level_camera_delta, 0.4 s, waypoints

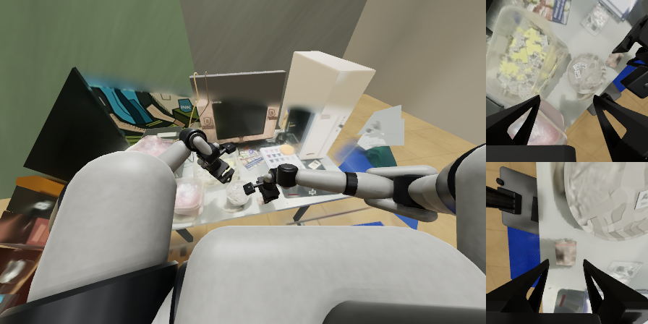R 101 576 329, -10 99 -3, -28 0 96, 58. L -90 462 368, 20 95 23, 76 0 -65, 89. Base. Camera 620, 0 72 69, 100 0 0

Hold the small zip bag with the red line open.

R498530499501498500501 L500500500500500500499 B500500500
